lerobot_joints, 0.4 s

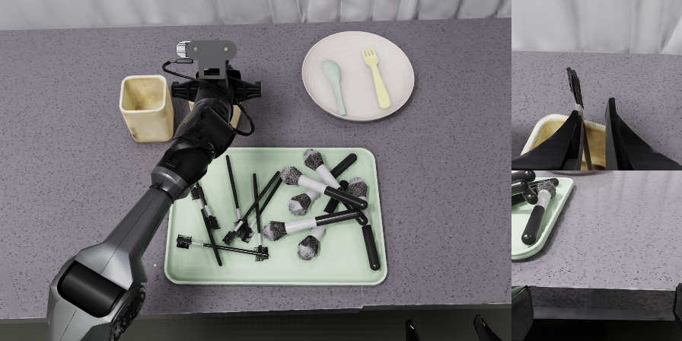R joints 4 0 2 2 22 2, 177 -280 35, 94 7 -33, 6 -100 -3, 100. L joints -29 128 -122 39 38 -47, 590 70 134, 87 -2 -49, -2 -100 1, 21. Camera 8 -2 857, 47 1 -88, 1 -100 -1
{"right_j1.pos": 4.3, "right_j2.pos": 0.1, "right_j3.pos": 1.8, "right_j4.pos": 1.7, "right_j5.pos": 21.7, "right_j6.pos": 1.8, "right_grip.pos": 100, "left_j1.pos": -28.7, "left_j2.pos": 127.6, "left_j3.pos": -122.4, "left_j4.pos": 38.9, "left_j5.pos": 38.4, "left_j6.pos": -47.1, "left_grip.pos": 21}

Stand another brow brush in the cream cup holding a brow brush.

{"right_j1.pos": 4.3, "right_j2.pos": 0.1, "right_j3.pos": 1.8, "right_j4.pos": 1.7, "right_j5.pos": 21.7, "right_j6.pos": 1.8, "right_grip.pos": 100, "left_j1.pos": -29.2, "left_j2.pos": 125.3, "left_j3.pos": -118.2, "left_j4.pos": 40.7, "left_j5.pos": 38.2, "left_j6.pos": -49.5, "left_grip.pos": 22}
